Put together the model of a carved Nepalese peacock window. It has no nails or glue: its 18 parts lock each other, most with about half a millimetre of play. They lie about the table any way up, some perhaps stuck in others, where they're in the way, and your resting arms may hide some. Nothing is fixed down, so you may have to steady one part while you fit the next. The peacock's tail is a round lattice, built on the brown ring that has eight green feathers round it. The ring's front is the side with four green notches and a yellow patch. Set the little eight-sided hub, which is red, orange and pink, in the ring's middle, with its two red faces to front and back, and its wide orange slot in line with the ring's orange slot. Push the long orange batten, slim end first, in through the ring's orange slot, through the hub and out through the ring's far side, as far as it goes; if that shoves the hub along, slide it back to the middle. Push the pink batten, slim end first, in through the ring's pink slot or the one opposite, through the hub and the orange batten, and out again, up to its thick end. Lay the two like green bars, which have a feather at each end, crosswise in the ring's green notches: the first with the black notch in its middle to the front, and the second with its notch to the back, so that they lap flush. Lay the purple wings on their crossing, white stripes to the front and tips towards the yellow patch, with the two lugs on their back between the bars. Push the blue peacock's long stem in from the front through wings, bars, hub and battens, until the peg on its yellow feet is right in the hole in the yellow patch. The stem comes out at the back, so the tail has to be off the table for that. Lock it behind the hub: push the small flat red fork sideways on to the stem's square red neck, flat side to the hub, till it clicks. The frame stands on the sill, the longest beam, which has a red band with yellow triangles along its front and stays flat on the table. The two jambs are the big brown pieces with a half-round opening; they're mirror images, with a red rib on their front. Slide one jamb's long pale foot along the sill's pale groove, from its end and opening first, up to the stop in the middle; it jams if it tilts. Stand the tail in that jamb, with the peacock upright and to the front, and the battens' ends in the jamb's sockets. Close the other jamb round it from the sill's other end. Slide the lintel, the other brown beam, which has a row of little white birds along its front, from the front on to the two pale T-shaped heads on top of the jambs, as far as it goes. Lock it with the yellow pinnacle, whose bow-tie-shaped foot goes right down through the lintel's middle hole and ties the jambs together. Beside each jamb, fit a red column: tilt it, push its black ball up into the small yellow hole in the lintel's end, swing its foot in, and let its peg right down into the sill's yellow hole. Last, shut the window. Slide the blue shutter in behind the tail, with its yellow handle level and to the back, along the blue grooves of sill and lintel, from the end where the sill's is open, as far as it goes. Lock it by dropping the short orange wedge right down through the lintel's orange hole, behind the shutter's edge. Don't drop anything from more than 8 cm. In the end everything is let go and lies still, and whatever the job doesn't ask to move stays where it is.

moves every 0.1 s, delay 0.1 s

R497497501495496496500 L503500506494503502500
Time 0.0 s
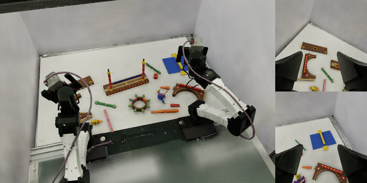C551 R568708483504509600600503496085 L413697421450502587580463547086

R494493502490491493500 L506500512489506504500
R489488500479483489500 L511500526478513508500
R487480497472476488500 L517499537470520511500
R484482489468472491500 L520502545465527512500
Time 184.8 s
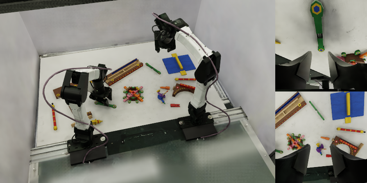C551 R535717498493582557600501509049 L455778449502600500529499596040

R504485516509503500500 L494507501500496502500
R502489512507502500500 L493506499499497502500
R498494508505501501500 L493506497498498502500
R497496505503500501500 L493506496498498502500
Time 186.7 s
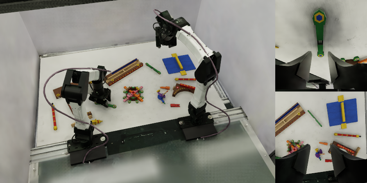C551 R537713502496577564600500506049 L453782450500600500524500597040

L500509502
L501509503
L501508502
L501506502
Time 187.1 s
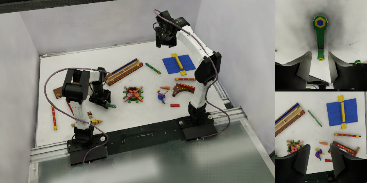C551 R537713502496577564600500506049 L453784450500600499524501597040

L500503501
hold
hold
hold
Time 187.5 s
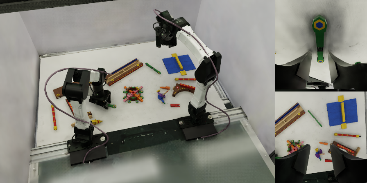C551 R537713502496577564600500506049 L453786450500600500524500597040

L501500500501501500460
L501500500501501500460
L501500500501501500474
L501499500500501500488
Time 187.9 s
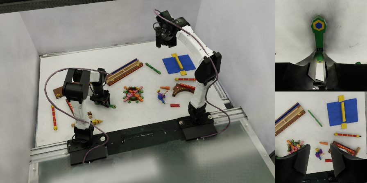C551 R537713502495577564600500507049 L453786450500600500524500597013

L501499500500501500488
L501499500500501500488
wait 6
L500499502
L500499502
L500499502
L500499502
L500499502
L500499502
L501499502
R491507497499496500500 L501499502
R482513493499491500500 L501499502
R466526483499483500500 L500499502
R451533477500475501500 L500499502
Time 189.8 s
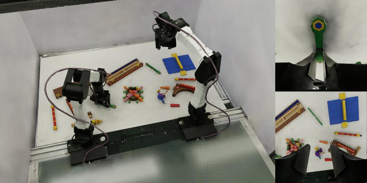C551 R535716500494579561599499510049 L453786450500600500525500597014

R442538470502470503500 L500499502
R438539467503467504500
R440540463504466506500 L500489500
R442539460504465506500 L499479498
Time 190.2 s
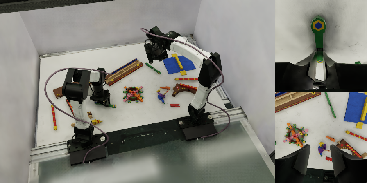C551 R522731487480582553592498538049 L453786450500600501525499597014

R448539456504465507500 L506462503500508500490
R452538452504465508500 L513447505500517500490
R459539448504465508500 L528446513499532501490
R464539445504465509500 L539452514498544502490
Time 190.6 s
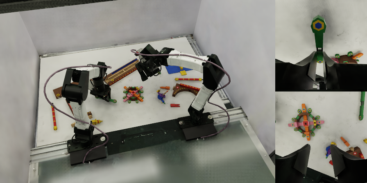C551 R509750468461583540571500571049 L457772458501600507535493593014

R471538443504465509500 L546468510495552503490
R476537442504465510500 L547484507493555505490
R482531448504469510500 L546496502492556506490
R485525455503472510500 L548500502493557506490
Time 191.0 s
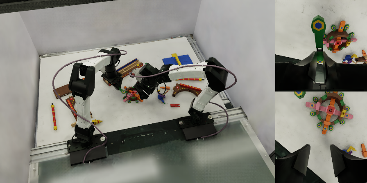C551 R507764450450583526547501588049 L472762466503600509572492569014

R486515468503479510500 L547509500494555506490
R486509477503484510500 L545518499495552506490
R486502487502490508500 L529530494494540505490
R487497494502494507500 L516536493494528505490
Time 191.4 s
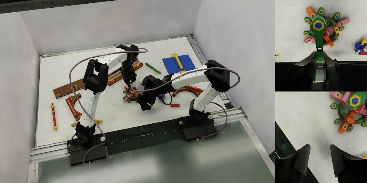C551 R507771439443580516528501596049 L490765470503600506597495523014

R488495498501496506500 L502534494495516504490
R490496499501497505500 L499529498498508502490
R492497499501497504500 L499519499499504501490
R493498499501498503500 L498515498
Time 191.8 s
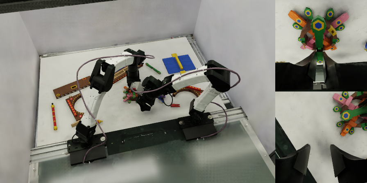C551 R506771439440578515525501597049 L493773468501600501600499505014

R494498499500498503500 L497511497
R496499499 L497511497
R498500499 L497511496
L497511495
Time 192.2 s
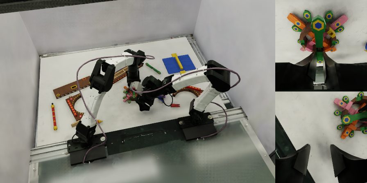C551 R504770438437576514523501597049 L493773469501600502600499504014

L497510495
L497507496
L499502499
hold
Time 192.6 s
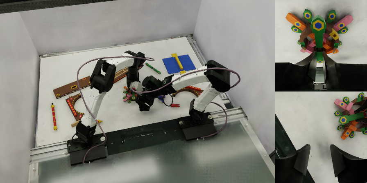C551 R504770438437576514523501597049 L492776468499600500600501504014

hold
hold
L500502500501501499490
L499505499501503499490
L499505499
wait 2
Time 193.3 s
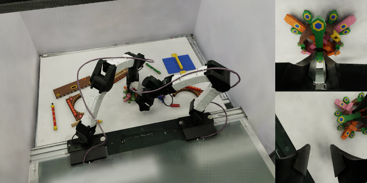C551 R504770438437576514523501597049 L492778467499600500600501502014

hold
L500497499
L500496499
L500495500
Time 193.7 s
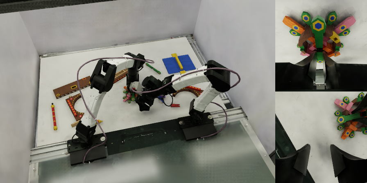C551 R504770438437576514523501597049 L492779467500600500600500501014

L500494500
L500494500
L501495500
L501495500
L501495500
L500496500
